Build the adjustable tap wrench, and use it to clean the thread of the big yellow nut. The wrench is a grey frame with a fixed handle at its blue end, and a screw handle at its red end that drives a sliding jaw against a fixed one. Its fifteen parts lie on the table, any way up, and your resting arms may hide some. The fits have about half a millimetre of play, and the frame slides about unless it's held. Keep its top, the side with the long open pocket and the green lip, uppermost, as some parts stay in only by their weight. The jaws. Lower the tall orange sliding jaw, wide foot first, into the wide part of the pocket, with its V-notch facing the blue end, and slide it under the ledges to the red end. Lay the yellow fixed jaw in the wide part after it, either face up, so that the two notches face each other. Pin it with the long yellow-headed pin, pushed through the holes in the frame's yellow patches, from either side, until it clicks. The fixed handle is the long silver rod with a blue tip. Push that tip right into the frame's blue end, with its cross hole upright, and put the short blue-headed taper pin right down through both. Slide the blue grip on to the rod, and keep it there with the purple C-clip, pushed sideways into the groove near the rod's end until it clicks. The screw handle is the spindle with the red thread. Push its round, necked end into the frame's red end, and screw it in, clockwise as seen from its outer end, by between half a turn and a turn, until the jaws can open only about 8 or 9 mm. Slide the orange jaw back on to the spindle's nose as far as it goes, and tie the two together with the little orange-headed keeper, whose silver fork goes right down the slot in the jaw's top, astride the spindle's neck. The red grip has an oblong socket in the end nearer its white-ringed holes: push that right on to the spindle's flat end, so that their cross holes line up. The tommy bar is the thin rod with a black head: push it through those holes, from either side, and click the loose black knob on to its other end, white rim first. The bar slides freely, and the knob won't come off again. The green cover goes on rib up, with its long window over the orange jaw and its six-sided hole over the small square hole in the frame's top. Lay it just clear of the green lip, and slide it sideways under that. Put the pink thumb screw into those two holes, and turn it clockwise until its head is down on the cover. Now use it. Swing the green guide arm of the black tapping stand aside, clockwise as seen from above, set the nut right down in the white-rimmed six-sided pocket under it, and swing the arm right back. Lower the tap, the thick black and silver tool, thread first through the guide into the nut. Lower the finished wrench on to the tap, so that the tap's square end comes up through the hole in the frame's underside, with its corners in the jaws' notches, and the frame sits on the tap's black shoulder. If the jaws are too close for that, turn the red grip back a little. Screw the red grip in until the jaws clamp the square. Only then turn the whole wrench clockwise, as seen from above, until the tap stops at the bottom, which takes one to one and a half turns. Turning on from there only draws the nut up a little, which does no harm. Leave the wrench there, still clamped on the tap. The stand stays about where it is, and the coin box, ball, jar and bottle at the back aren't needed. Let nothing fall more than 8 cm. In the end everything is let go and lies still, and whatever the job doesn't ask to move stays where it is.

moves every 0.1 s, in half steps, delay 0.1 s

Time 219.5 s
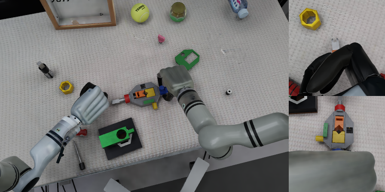C571 R517689317453587485470500595028e587613279 L458684309479589540587499549015e432597247

L502498500495492488490
L506498501490484475490
L510496500491480469490
L513494499491480469490
L523492497489482469490
L527490500489482470490
